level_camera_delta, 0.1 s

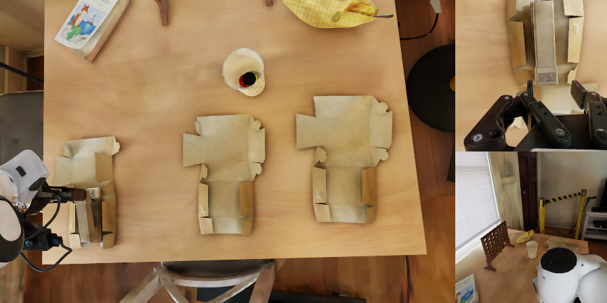R -555 761 8, 0 100 0, -100 0 0, 56. Camera 848, -24 96 12, 97 24 0

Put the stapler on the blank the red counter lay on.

R502506479500497500499
